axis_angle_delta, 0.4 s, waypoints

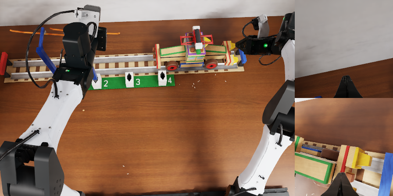R 545 -341 119, 52 53 -67, 25 -84 -48, 0. L 536 171 284, 96 -7 -29, -11 -98 -14, 0. Camera 29 22 899, 37 -1 -93, -4 -100 0

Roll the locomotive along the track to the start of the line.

right position: -0.7 0.5 -3.2; rotation: 0.53 0.84 0.12 4.0
left position: 0.0 5.0 1.6; rotation: -0.50 0.67 0.55 1.4
